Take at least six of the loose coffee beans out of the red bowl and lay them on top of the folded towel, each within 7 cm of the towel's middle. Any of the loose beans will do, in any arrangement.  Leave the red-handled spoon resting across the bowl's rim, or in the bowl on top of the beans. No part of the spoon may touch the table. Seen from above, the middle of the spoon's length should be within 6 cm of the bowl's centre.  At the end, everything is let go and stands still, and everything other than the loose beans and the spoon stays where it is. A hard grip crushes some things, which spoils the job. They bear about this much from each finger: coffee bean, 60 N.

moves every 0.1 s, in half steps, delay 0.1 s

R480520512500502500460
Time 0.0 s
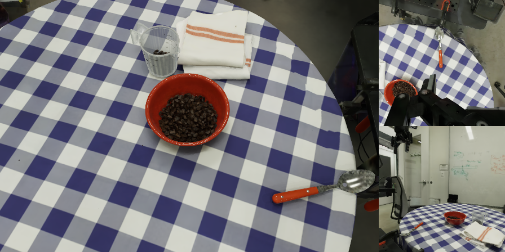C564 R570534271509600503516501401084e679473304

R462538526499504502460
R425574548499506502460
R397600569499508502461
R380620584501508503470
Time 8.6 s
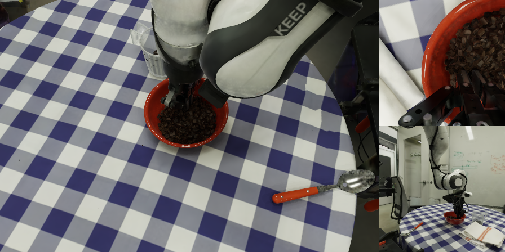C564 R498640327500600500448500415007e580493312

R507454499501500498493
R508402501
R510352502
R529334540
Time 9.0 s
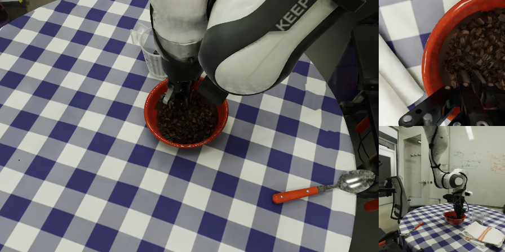C564 R497636327499600500448499415007e582491312

R552336579
R580384624
R596430654
R602468666
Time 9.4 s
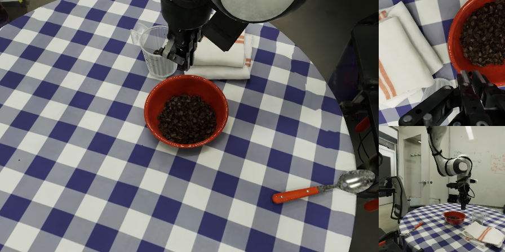C564 R501616342498600500447499415007e593481315

R599484662
R588504647
R575516631
R552546592
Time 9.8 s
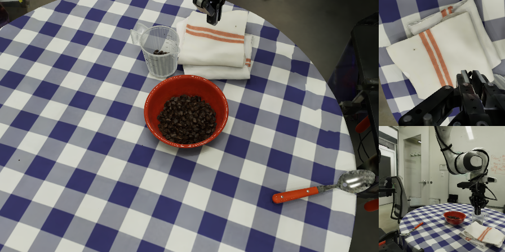C564 R515617367501600500447501415007e596480322

R530576559
R509590527
R499592508
R491572501
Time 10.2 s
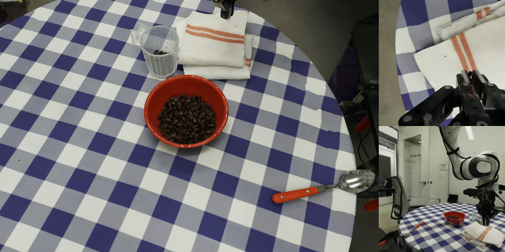C564 R521628374502600500447501415007e593484327

R486550503
R483522506
R481504510
R482494508
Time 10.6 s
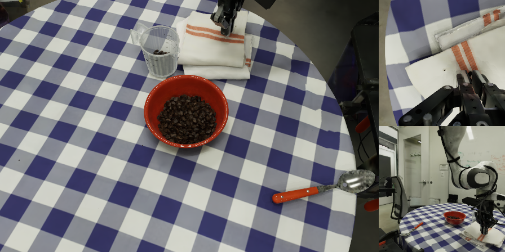C564 R521636373502600500448501415007e589488329

R484490509
R486490507
R486490507
R489492506
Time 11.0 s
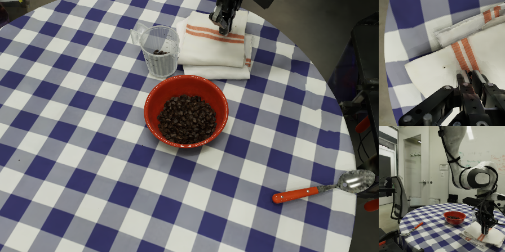C564 R520636374501600500448501415007e589488329

R492494503
R497498501
hold
hold
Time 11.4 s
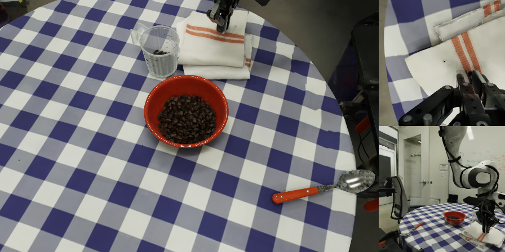C564 R519635375500600500448500415007e589488329

hold
hold
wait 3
R503500499500500500523
R503500499500500500523
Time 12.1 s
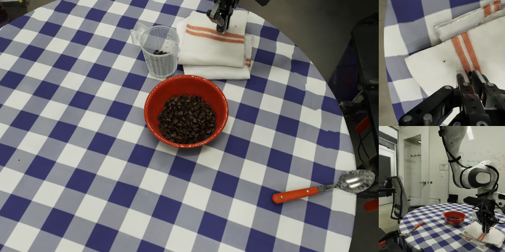C564 R519635375500600500448500415009e589488329

R503500499500500500521
R503500499500500500512
hold
hold
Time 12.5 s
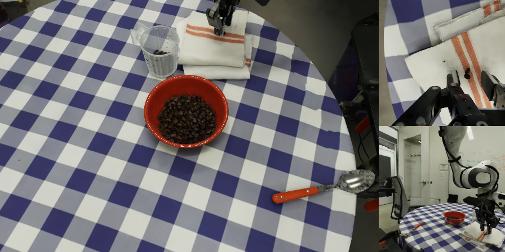C564 R519635375500600500448500415031e589488329

hold
hold
hold
hold
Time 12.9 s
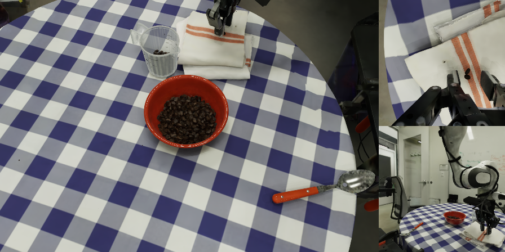C564 R519635375500600500448500415030e589488329

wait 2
R500470500
R500442500
R494398478500506500500
R491362453499512497500
R484378401498522495500
R475406357498530495500
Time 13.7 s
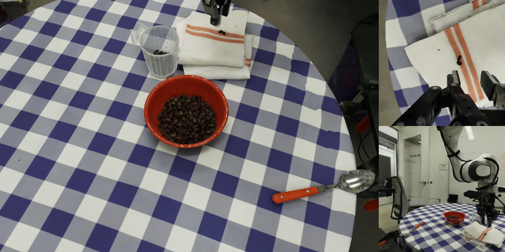C564 R514622371497600499445498417030e593483325

R472448327500534494500
R473480319501538492500
R474496333502540490500
R474502350504542491500
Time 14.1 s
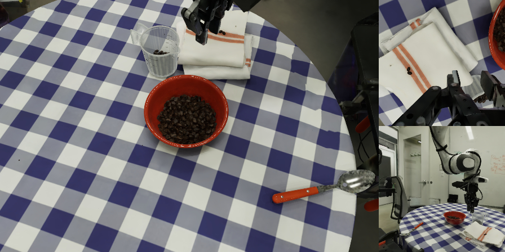C564 R508616347497600498433496426030e597478316

R479516386505540493500
R484534416505538493500
R493546458505534493500
R494554487507532494500
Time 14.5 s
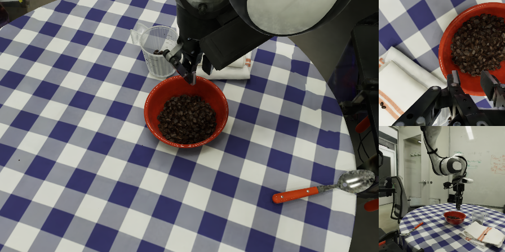C564 R504618327498600497421497439030e595479310

R493542506506522496500
R492526510505514498500
R489510511505508498500
R488502508504506500500
